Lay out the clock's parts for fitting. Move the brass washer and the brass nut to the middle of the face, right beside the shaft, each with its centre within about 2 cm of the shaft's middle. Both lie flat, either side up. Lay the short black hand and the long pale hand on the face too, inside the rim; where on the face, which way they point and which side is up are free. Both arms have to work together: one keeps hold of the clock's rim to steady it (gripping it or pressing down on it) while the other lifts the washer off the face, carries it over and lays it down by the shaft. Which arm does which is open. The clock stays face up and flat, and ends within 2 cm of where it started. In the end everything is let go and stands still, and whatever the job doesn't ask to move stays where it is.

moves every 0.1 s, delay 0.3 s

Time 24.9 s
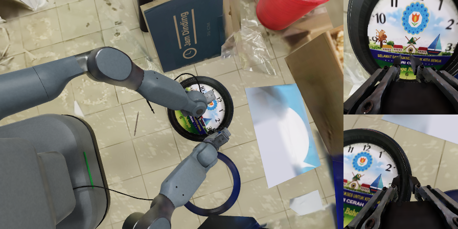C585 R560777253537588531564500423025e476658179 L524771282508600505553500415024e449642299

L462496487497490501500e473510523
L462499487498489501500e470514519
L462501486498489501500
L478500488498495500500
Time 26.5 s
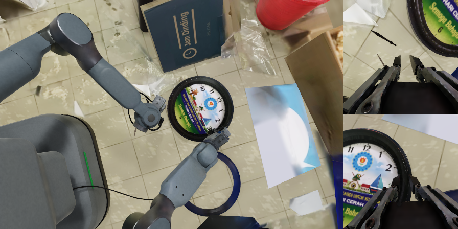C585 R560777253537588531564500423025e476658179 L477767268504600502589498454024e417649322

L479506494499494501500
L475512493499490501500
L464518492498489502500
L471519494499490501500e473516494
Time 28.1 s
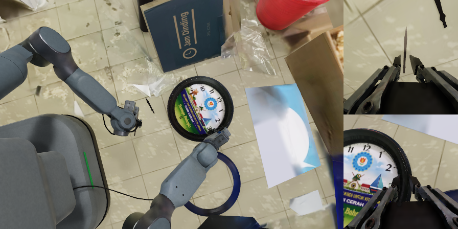C585 R560777253537588531564500423025e476658179 L450782262501600499599499489024e393663318

Le495503497
L499502500e494503497
L498502500
L498502501
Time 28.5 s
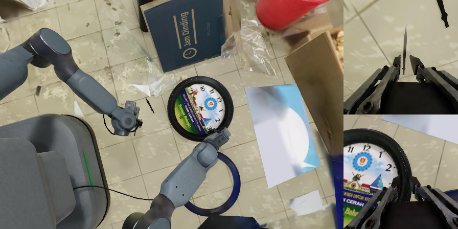C585 R560777253537588531564500423025e476658179 L450783262501600499599499489024e393664317

L498502501
L498502500
L498502500
L498502501
L498502501
L498502500
L498502500
L498502501
R500500500500500500532 L498502501500500500476
R500500500500500500532 L498502500500500500476
R500500500501499500527 L499502501500500500486
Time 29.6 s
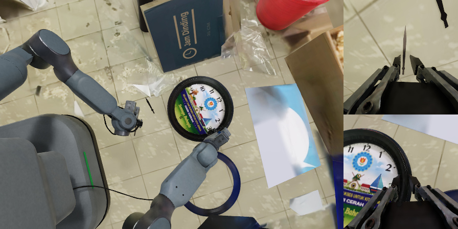C585 R560777253537588531564500423025e476658179 L450783262501600499599499490024e392665317

R498498507502499500510 L500501501500500500494
R498497509 L499501501500500500494
R499497508 L499501501500500500494
R499497506
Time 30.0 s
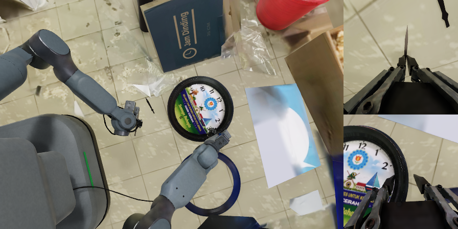C585 R561778250537588530564499423055e476658178 L450783262501600499599499489007e392665317

R500498504
R501499502
hold
hold
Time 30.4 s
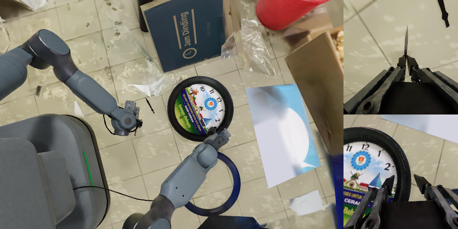C585 R560777252537588531564500424056e476658179 L450783262501600499599499489007e392665317

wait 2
R495487496 L500489500
R489475491 L500477500
R484468485 L505462501
R479465485 L510453501500499499494e493490511
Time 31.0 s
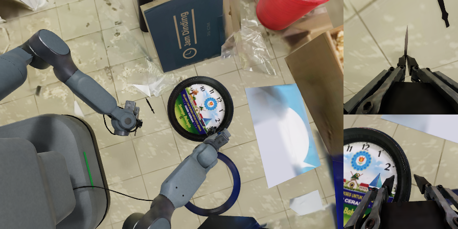C585 R560776252537588531564500423056e477658176 L450783262501600499599499489007e392664317

R483471481 L524464504e499497503
R488479477e505489457 L533479505
R490487476e506487466 L532488509
R494487473 L534493512500498499494
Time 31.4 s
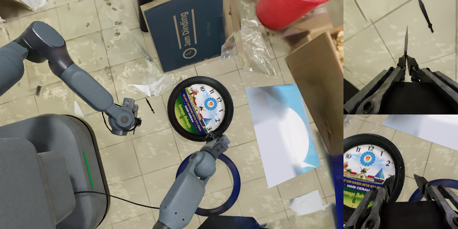C585 R556764244538587531564500423056e479659154 L452769264500600500599500490007e391661321

R494487472 L534498511
R493488471 L534499512
R494495483e505487483 L535499513
R496500495e508487496 L536499513500498500494
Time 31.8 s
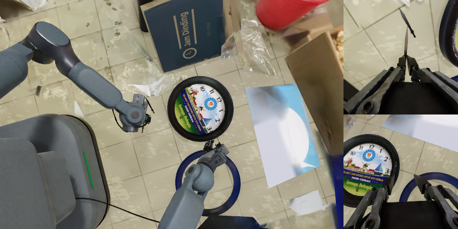C585 R553757234537587532564501423056e480654140 L464765267501600499600499491007e396661320

L535498512
R501501497 L534498512
R500501497 L535499513
R500501497e507490501 L534499513500498500494
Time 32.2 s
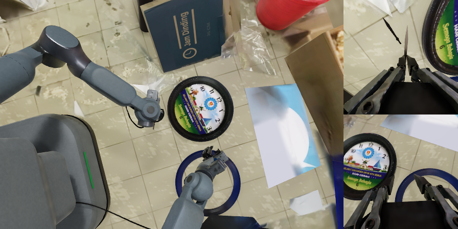C585 R551755229537587532564501423056e482650133 L478765271501600499600499492007e405661317

R500501498e509488501 L534499513
R502500497 L534499513
L533498513500498500494
L534499513
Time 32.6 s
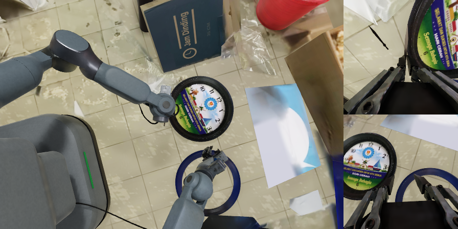C585 R551755229537587532564501423056e483649133 L491765275501600499600499493007e414661313

Re508490502 L535501513
Re509488503 L534502513
R502499499 L523510511500497500494
L513517507
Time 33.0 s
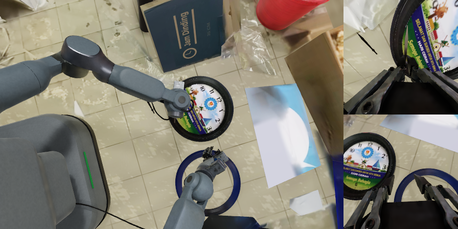C585 R551755229537587532564501423056e484647133 L504766280501600499600499493007e423660308

L507518504
L506514504
Re507490503 L506510504
Re507490503 L504509503
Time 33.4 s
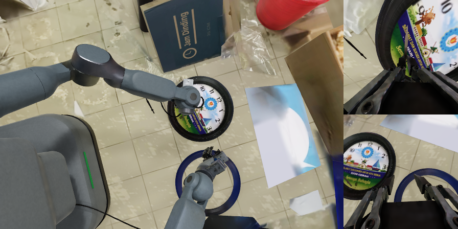C585 R551755228537587531564500424056e486645134 L513770283501600499600499495007e431660301

L503507502
L501506501
L501506501
L501507500
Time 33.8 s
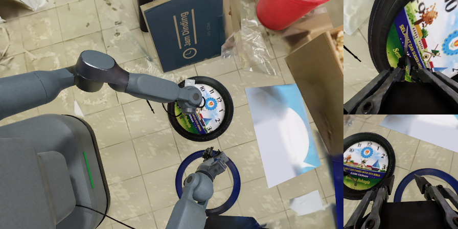C585 R551755228537587531564500423056e487643134 L515775283501600499600499496007e434660297

L501506500
Re505493503 L500503501
Re505493503
hold
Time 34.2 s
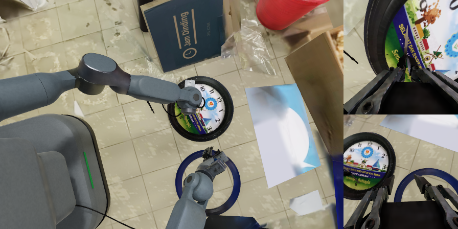C585 R551755228537587531564500423056e487643134 L515778283501600499600499496007e435660295

hold
hold
L501499500500500500519
L501498500500500500519
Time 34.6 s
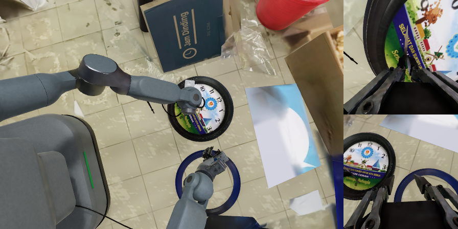C585 R551755228537587531564500423056e488641135 L515778284501600499600499496007e435660294

L501490500500500500515
L500482500500500500505
L483475501500493500500
L466471500500487499500
L460481497499488499500
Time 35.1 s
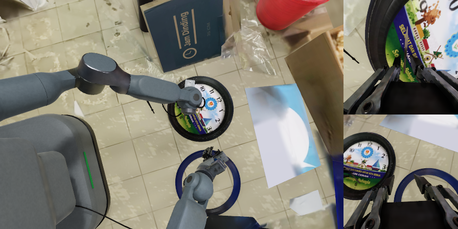C585 R551755228537587531564500423056e488641135 L515776284501600499600499496024e434660297

L463491492498491499500
L464495493498491500500
L478497497499494500500
L478499498499494500500
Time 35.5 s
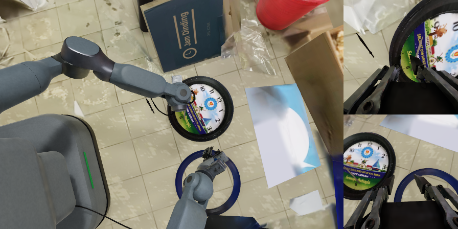C585 R551755228537587531564500423056e488641135 L502768286501600501599499513025e421661309

L471498498499491500500
L462501502499490501500e462508506
L478500498499494500500e475509500
L479505496499493500500
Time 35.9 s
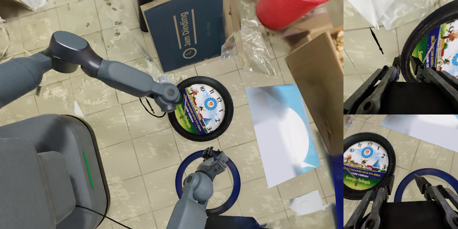C585 R551755228537587531564500423056e488641135 L491767286502600500597499524025e410663313

L473510500500491499500
L464514502500490500500
L471519500499490501500e471514489
L483520498499492500500e479517482
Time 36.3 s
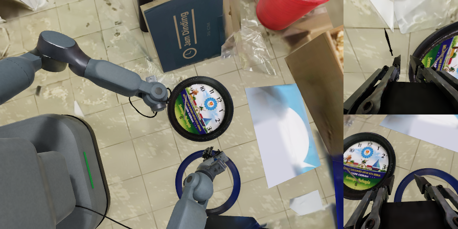C585 R551755228537587531564500423056e488641135 L481768286502600500594498535025e399665314

L487519497499493501500
L489515501499494501500
L493512501500495500500
L493510500500496500500e489510486
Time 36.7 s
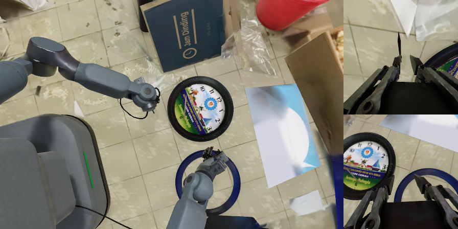C585 R551755228537587531564500423056e488641135 L471775287502600500589498546025e389670311

L494508498e490511485
L496507498
L498507501
L499507500
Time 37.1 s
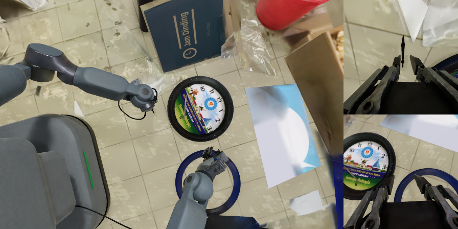C585 R551755228537587531564500423056e488641135 L468780287502600500586498551025e386673307

L499508500e497508487
L499506500e496509485
L498503498
L497502498
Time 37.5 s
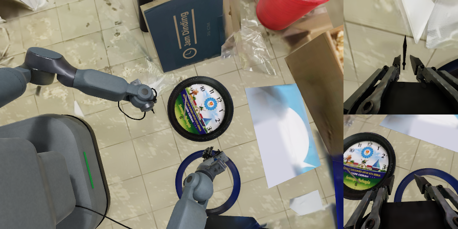C585 R551755228537587531564500423056e488641135 L468783287502600500586498551025e385674305

L497502498
L497503498
L497503498
L497502498
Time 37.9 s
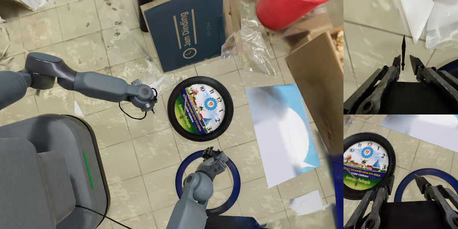C585 R551755228537587531564500423056e488641135 L469783288502600500586498552025e384676301

L497502498
L497503498
L497502498
L497502498
L497503498
L497502498
L497502498
L497503498500499501475
L497503498500499501475
L498502499500500500486
L498502500500500500492
L498502500500500500492
L498501500500500501492
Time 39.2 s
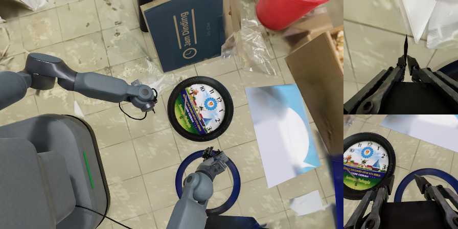C585 R551755228537587531564500423056e488641135 L469783287502600500585498552009e384676301

L498501500
L498502500e498502496
L498502500e498503495
L498501500
L498501500
L498502500
L498502500
